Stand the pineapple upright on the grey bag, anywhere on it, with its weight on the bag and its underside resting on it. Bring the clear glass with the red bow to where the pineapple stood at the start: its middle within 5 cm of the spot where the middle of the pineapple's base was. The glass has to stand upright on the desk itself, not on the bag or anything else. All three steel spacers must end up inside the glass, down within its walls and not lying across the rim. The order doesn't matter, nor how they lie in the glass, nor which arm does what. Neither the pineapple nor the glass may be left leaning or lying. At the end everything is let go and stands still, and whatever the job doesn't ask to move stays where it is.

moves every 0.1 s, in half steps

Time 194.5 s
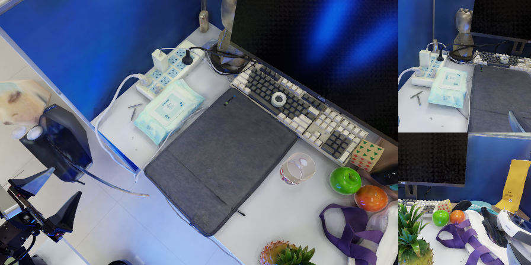C567 R548626188563486576575489435088 L431630275560502580579485441088

R499504508495498504500
R496508518492496506500
R494510535487492513500
R495510545482488516500
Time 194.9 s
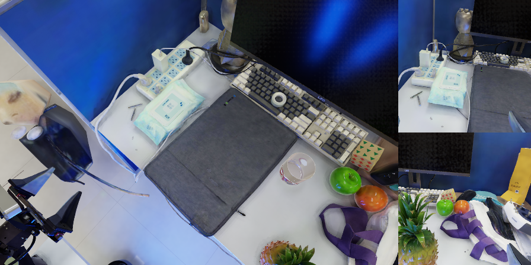C567 R548630193561497579578487439088 L431630275560502580579485441088

R492510552480486520500
R487514558479484522500
R487518561477482523500
R487518561477482523500
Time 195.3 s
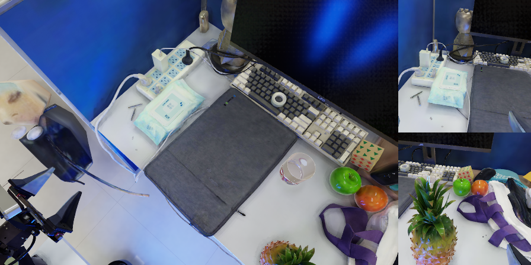C567 R546634204552518583585489449088 L431630275560502580579485441088

R487518561476482524500
R491518556477484523500
R493512536487490516500
R498510530490492513500
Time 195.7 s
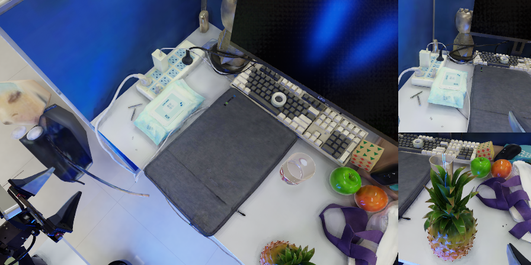C567 R545638213542535583590494457088 L431630275560502580579485441088

R501506530492494509500
R502506529492492509500
R501504524493494508500
R500500520495494507500
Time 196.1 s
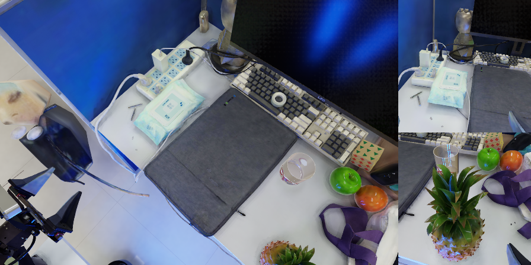C567 R546640218537543582592496460088 L431630275560502580579485441088

R501500517497496505500
R502500516498496504500
R504500515498496504500
R504498515498496504500
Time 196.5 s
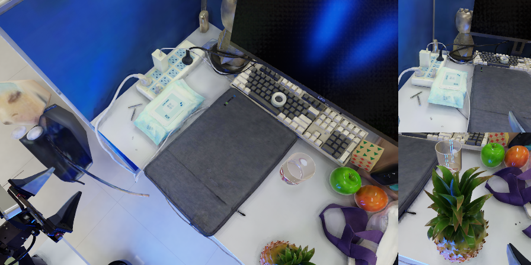C567 R547641220535546582593498462088 L431630275560502580579485441088

R501496512
R499496506
R498494504
R498494501
R498494501
R497494502
R500494503
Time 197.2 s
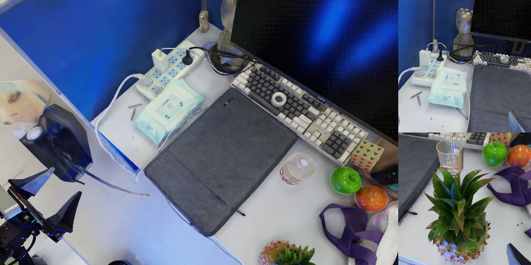C567 R547641221534547582593498463088 L431630275560502580579485441088

R498496501
hold
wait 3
R507506515503500498500
R515512529506500498500
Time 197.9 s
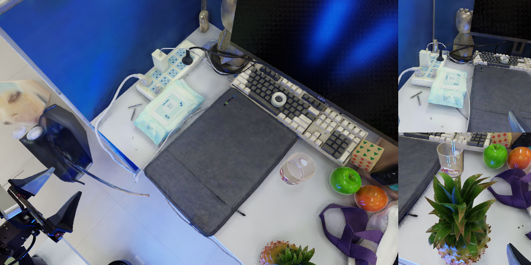C567 R548641223533546582593499463088 L431630275560502580579485441088

R524516547512502496500
R528518555515502493500
R530516558515502493500
R529512556515502493500
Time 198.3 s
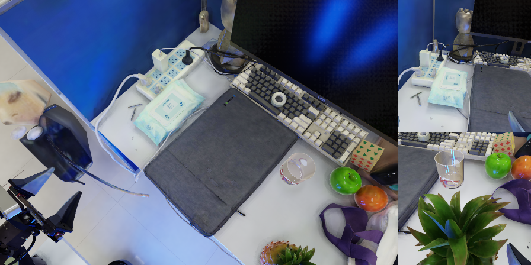C567 R552647233534540585593499463088 L431630275560502580579485441088

R524508547513502494478
R520500538512502496478
R515494522508502497460
R509494508505502496460
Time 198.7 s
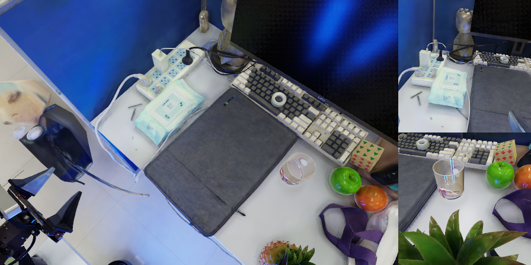C567 R554648239535536587593498463054 L431630275560502580579485441088

R504494502503502498460
R503496500502502499464
R504500499502502499473
R504500499502502499475
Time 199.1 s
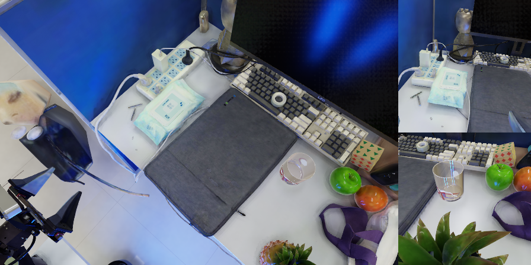C567 R555648239536535587593498463025 L431630275560502580579485441088

R503498500502500499475
R502498499500500500475
R502486499
R502474499
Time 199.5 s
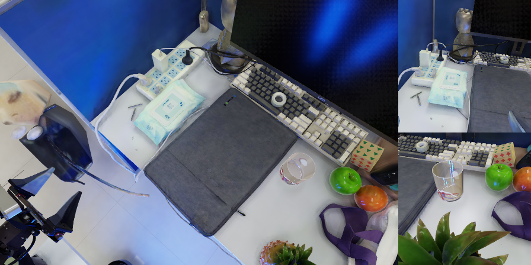C567 R555647239536535587593498462025 L431630275560502580579485441088

R500452500
R501436502
R500444500
R499464498
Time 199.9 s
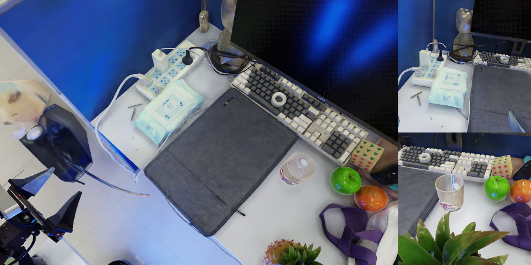C567 R555638239536534587593498462025 L431630275560502580579485441088

R500484497
R500490500
R500492500
R501490502
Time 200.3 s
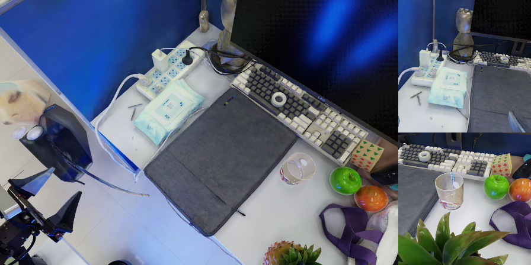C567 R555637239536535586593498462025 L431630275560502580579485441088

R501490502
R501492502
R500494500
R500494500
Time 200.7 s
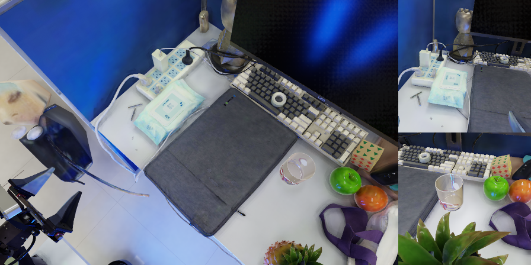C567 R555636239536535587593498462025 L431630275560502580579485441088

hold
hold
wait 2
R495500519
R490500536500498500490
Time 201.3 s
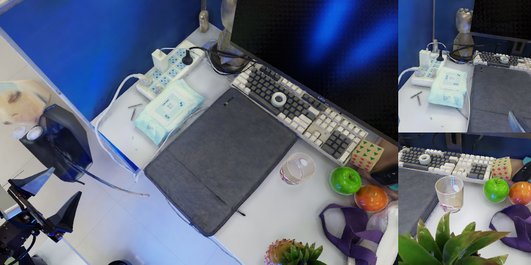C567 R555635241536535587593498462025 L431630275560502580579485441088

R483502556500494500490
R482502568500494500490
R481500573503494500490
R483498572503494500490
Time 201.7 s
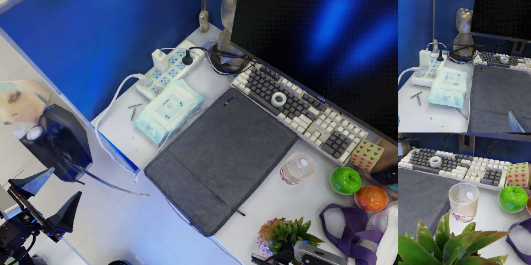C567 R551636254532535588594498467025 L431630275560502580579485441088

R483498572503494500490
R483498572502494499490
R480500572500494500490
R480502572500494500490
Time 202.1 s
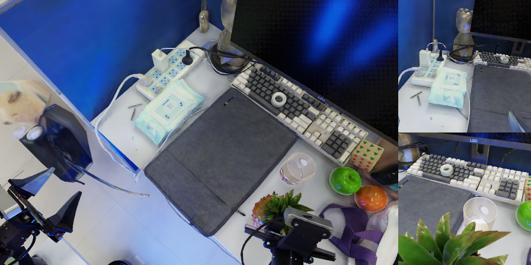C567 R548635268528534590596498471025 L431630275560502580579485441088

R479504570500494500490
R480508569498494501490
R480506569498494501490
R480506569498494501490
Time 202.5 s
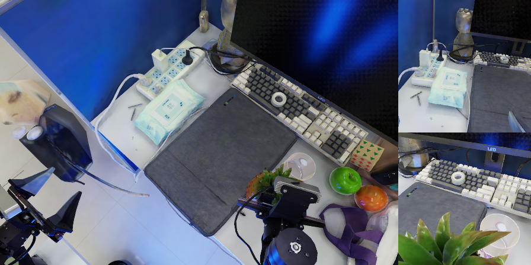C567 R545636282524534591597498475025 L431630275560502580579485441088

R479506570498494501490
R480506569498494501490
R480506569498492501490
R480506569498492501490
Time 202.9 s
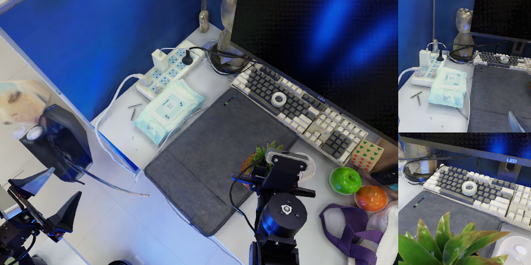C567 R542636296521534592598498478025 L431630275560502580579485441088

R480506569497492500490
R476506570497490500490
R476506570498490501490
R478506569497490500490
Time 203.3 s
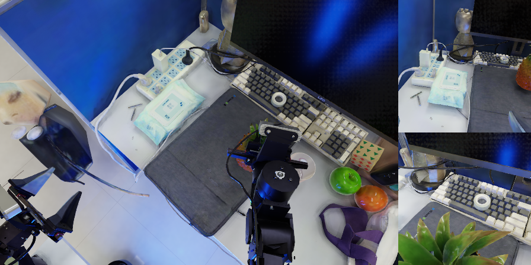C567 R539635310517533593598499482025 L431630275560502580579485441088

R478514566497490500490
R477520564496490501490
R482534542496492501490
R488546517494494499490
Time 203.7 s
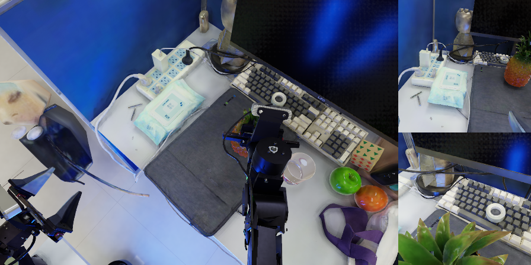C567 R537639320513535593599499487025 L431630275560502580579485441088

R492528506
R492508503
R494500502503498500530
R494500502501498502530
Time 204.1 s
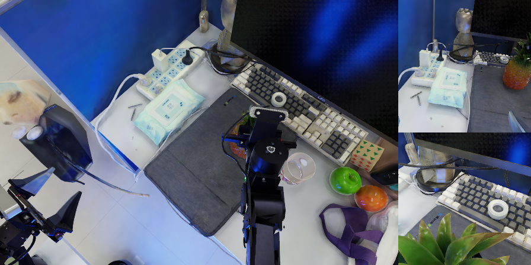C567 R537641320513535593599498487039 L431630275560502580579485441088

R493500501500498500524
R494502499500498500506
R497504500
hold
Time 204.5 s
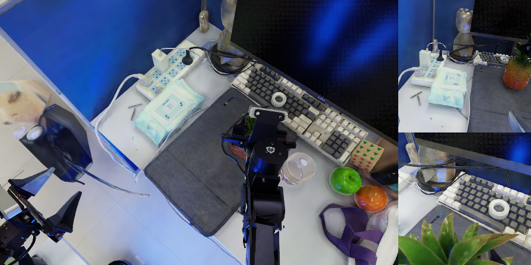C567 R536642321512535593599499488054 L431630275560502580579485441088

hold
R497488487500500500533
R496480472500500500533
R493460449502500499520
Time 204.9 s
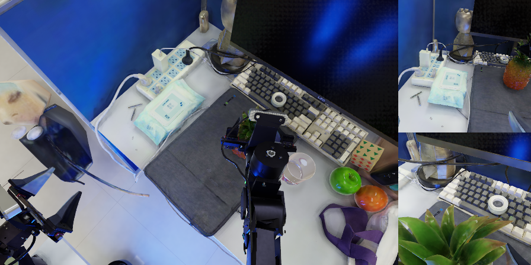C567 R536641316512537592599499488085 L431630275560502580579485441088

R491444433
R490440429
R490442429
R492464445
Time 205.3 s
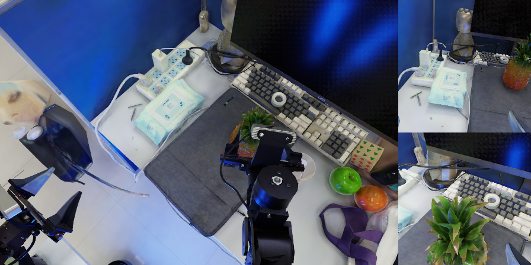C567 R534629303512535593599499488086 L431630275560502580579485441088

R495478461
R498494481
R501502494
R500506500
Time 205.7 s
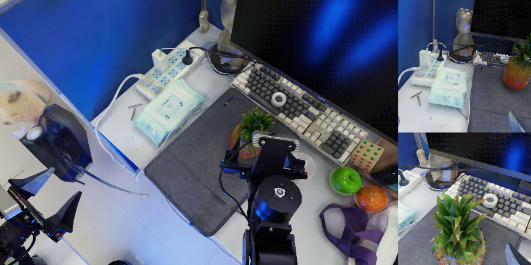C567 R533627300512534593599498488086 L431630275560502580579485441088

R500508500
R500506500
R500506500
R500506500
R500506500
R502506499
R502504499
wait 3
R511510491498502501500
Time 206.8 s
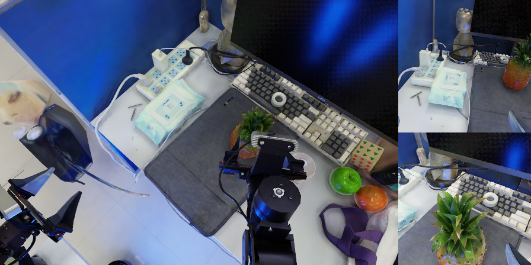C567 R533628299512535593599498488086 L431630275560502580579485441088

R522520480497504502500
R536526469494506502500
R547522463494508502500
R549522462495508504500
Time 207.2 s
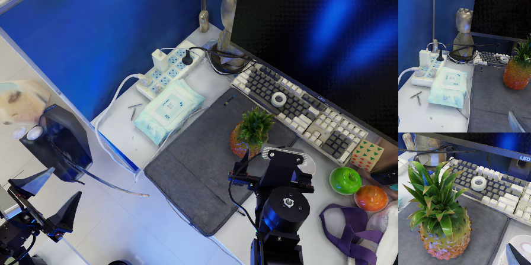C567 R540635293516541590599498484086 L431630275560502580579485441088

R544526463495508504500
R544528463495508504500
R544528463495508504500
R544526463494508502500
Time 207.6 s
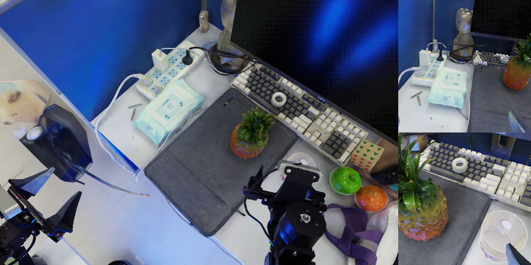C567 R549642285520546586597499478086 L431630275560502580579485441088

R544526463494508502500
R543530464494508502500
R544532465495508504500
R544538478494506502500
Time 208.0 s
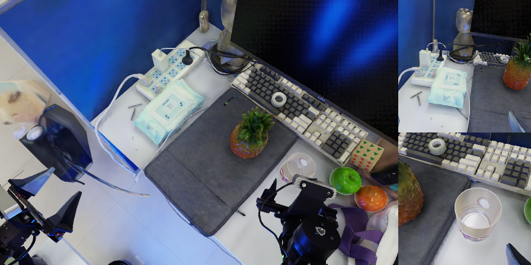C567 R558649278525551582596499472086 L431630275560502580579485441088

R541538491494506502500
R526530497
R516530508497502502500
R515524516498502501500
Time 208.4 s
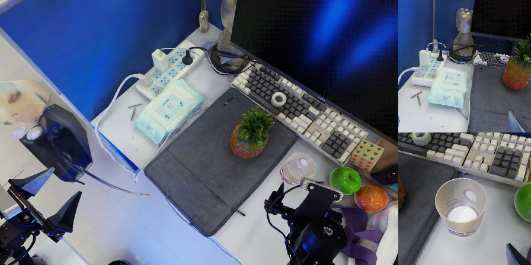C567 R563654277527553580595498469086 L431630275560502580579485441088

R516528518497504502500
R516522513
R512514509
R510512510
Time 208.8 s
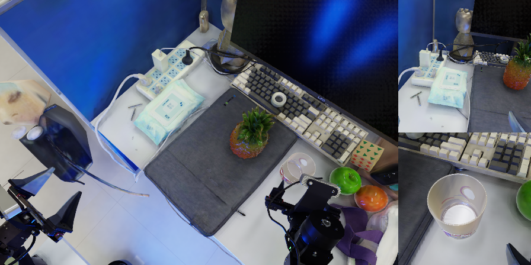C567 R565659280528555579595498468086 L431630275560502580579485441088

R510508513498502501500
R510508513
R507512509
R507516509
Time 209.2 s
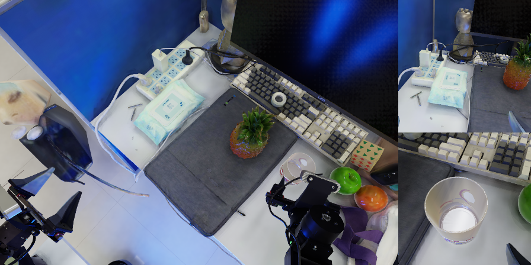C567 R566661282528556578595498468086 L431630275560502580579485441088

R506512508
R505504503
R504500502
R504500502
R504500502
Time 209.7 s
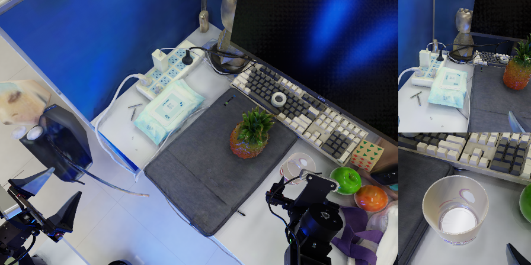C567 R566662283528556578595498468086 L431630275560502580579485441088

R504500502
hold
hold
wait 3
R503514510
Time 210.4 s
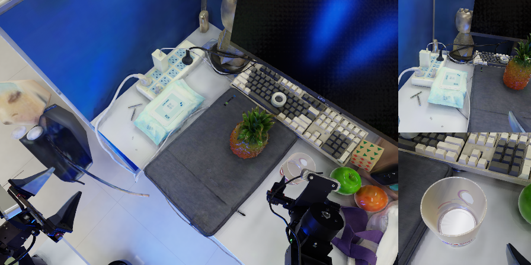C567 R566662283528556578594498467086 L431630275560502580579485441088

R506528521
R510542535
R513544546
R516538549
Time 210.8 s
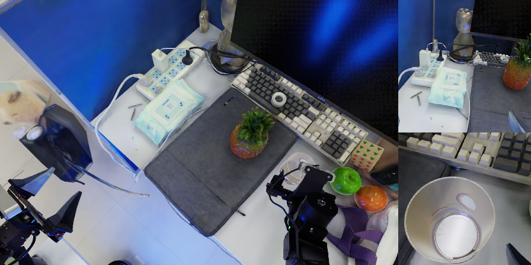C567 R569670290528557578594499467086 L431630275560502580579485441088

R514534547
R512524541
R509522534
R504512518498502501479
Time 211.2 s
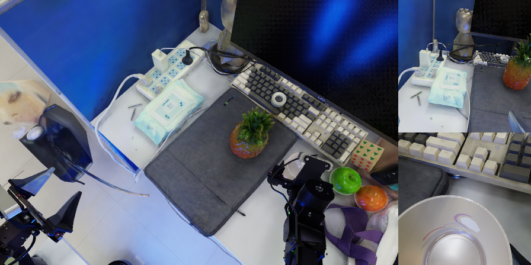C567 R572676297528556578594499467082 L431630275560502580579485441088

R499506506498502501479
R496500501500500500488
R496500501500500500490
R496498501502500499490
